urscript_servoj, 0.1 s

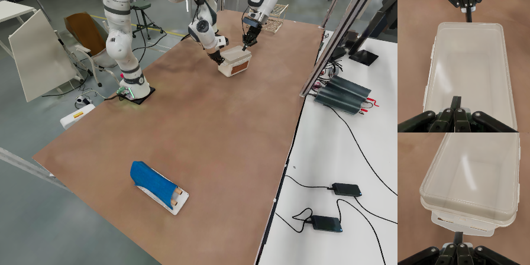R joints 38 18 13 -132 78 168 -103, 386 -78 101, 11 51 -85, 98 -22 0, 0. L joints -13 28 -21 -110 -30 134 106, 493 103 146, -23 -48 -85, -91 43 1, 0. Camera 824 -1098 773, -31 50 -81, 87 50 -3
servoj([0.6603, 0.3083, 0.2254, -2.3101, 1.3585, 2.9370, -1.7901]) # right
rq_move(254) # right
servoj([-0.2314, 0.4842, -0.3739, -1.9148, -0.5184, 2.3401, 1.8459]) # left
rq_move(255) # left

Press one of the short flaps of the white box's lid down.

servoj([0.6643, 0.3340, 0.2294, -2.2804, 1.3687, 2.9467, -1.7949]) # right
servoj([-0.2379, 0.4980, -0.3699, -1.9191, -0.5115, 2.3592, 1.8475]) # left
